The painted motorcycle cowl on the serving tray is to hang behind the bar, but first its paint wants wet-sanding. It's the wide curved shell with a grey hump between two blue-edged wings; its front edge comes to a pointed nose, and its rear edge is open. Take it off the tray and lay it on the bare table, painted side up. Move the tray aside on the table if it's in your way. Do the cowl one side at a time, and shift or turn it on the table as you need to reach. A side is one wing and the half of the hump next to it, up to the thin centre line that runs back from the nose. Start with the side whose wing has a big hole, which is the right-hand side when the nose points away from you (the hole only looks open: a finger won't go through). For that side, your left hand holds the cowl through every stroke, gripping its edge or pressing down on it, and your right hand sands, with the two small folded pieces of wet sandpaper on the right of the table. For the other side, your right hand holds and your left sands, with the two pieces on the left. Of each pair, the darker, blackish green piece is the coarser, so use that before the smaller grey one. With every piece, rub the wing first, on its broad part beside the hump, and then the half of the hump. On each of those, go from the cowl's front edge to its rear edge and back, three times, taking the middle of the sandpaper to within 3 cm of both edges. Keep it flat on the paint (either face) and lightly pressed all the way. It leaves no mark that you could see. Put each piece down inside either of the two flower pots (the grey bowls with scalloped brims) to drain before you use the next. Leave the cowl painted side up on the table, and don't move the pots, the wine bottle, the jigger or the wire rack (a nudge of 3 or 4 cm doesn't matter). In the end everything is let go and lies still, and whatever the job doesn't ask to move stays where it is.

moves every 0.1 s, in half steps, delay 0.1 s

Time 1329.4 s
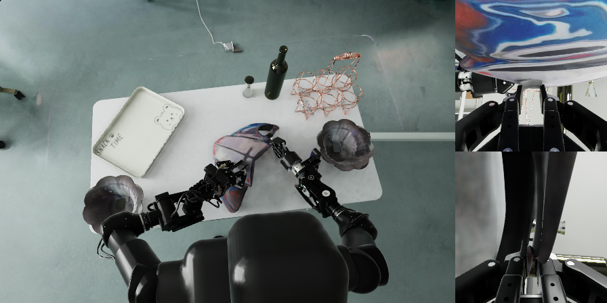C572 R546778353443519580493402518010e604730254 L518767318562547563574493433026e423717253

R503520490 L489500507
R503520490 L492500505
R503520490 L494500503
R503520490 L496500504
R503520490 L496500504
R503520490 L496500504
R503520490 L496500504
R503520490 L498500504
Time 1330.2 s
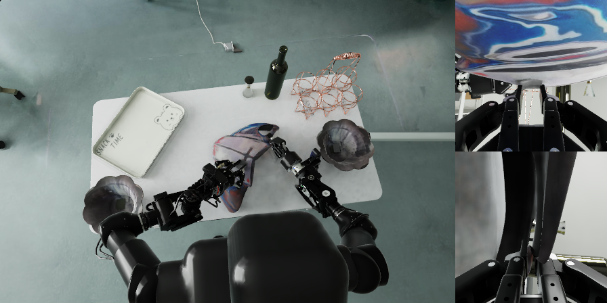C572 R546778353443519580493402518010e604730254 L517767318562547563574494433026e423717253

R503520490
R503520490
R503520490
R503520490
R503520490 L502500498e502502500
R503520490 L508500495502498504490e508504503
R503520490 L511502493501498506490e510506503
R503520490 L511500491e506504502
R503520490 L509502491
